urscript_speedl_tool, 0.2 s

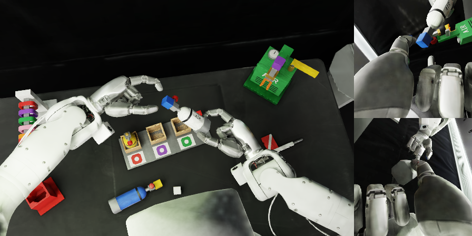R 69 829 262, -98 12 17, -20 -28 -94, 40, tips -55 -70 201, -52 -120 200, -27 -76 100, -7 -79 93, 14 -82 85. L -54 750 310, 97 12 -20, 15 30 94, 51, tips -50 66 198, -50 128 198, -26 77 98, -6 78 94, 16 80 88. Camera 1028, 0 94 33, 100 0 0

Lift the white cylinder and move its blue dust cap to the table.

speedl(in_tool([0.000, 0.000, 0.000, 0.00, 0.00, 0.00]), a=5) # right
rq_move(255) # right
set_thumb([0.000, 0.000, 0.000]) # right
set_index([0.000, 0.000, 0.000]) # right
set_middle([0.000, 0.000, 0.000]) # right
set_ring([0.000, 0.000, 0.000]) # right
set_little([0.000, 0.000, 0.000]) # right
speedl(in_tool([-0.001, -0.001, 0.050, 0.06, -0.05, -0.01]), a=5) # left
rq_move(143) # left
set_thumb([0.007, 0.016, -0.003]) # left
set_index([0.008, -0.020, -0.003]) # left
set_middle([0.000, 0.000, 0.000]) # left
set_ring([0.000, 0.000, 0.000]) # left
set_little([0.000, 0.000, 0.000]) # left
